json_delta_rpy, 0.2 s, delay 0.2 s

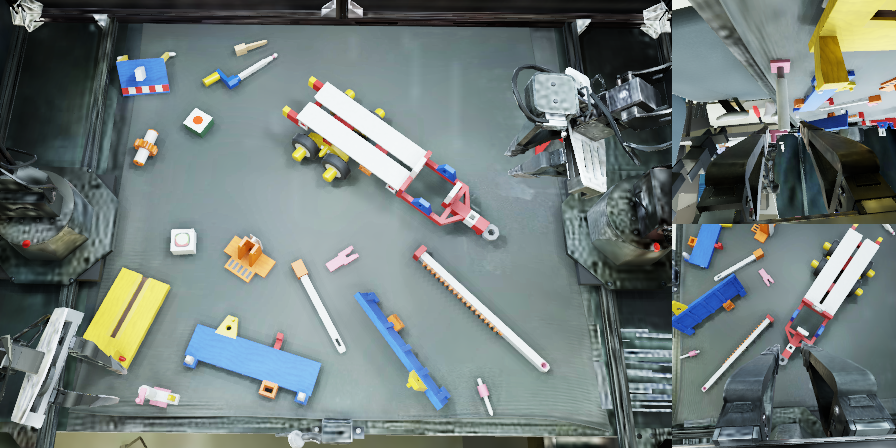R 0 -222 271, 0 61 -80, 100 0 1, 19. L -264 307 100, -15 -69 -70, 98 -20 0, 30. Camera -362 5 993, 35 0 -93, 1 -100 0

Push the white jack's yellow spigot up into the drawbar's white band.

{"left": {"position": {"x": 0.5, "y": 0.0, "z": -1.1}, "grip": 0.51}}
